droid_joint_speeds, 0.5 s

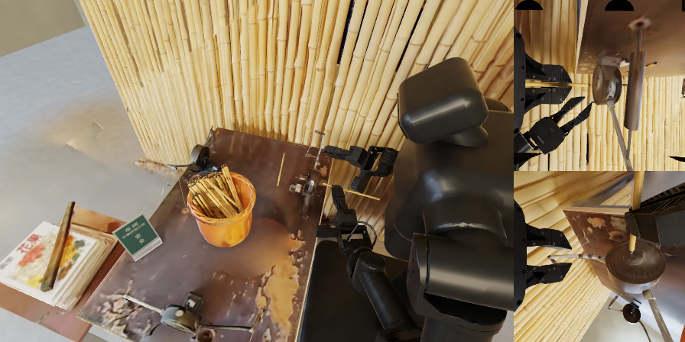R joints 68 -26 14 -143 126 47 45, 220 -369 136, 72 -52 -46, 66 34 67, 29. L joints 11 17 -63 -96 83 2 -17, 158 -238 67, 33 -94 1, 0 0 100, 8. Camera 251 476 840, 22 -66 -72, -95 -32 0

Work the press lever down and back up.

[-0.07, -0.03, -0.05, 0.04, -0.08, -0.02, 0.01, 0.72, -0.03, 0.00, 0.02, 0.01, 0.03, 0.02, 0.00, 1.00]
